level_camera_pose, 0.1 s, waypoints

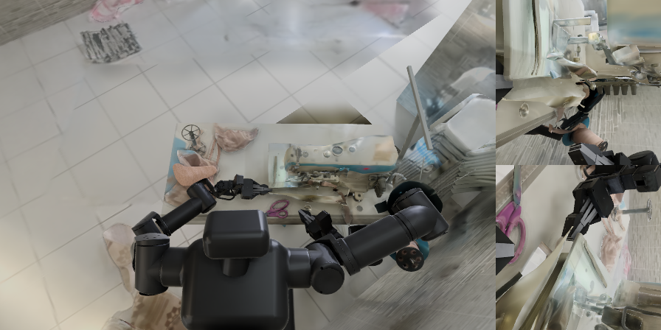R 203 1134 241, -52 53 67, 79 1 61, 0. L 72 1185 358, 99 17 0, 0 1 -100, 0. Camera 1274, -1 93 37, 100 2 0
R551784310448553567579501561000 L518796339599517500500501400000

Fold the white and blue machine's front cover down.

R551784310449553568580501560000 L519798334598517499499500400000
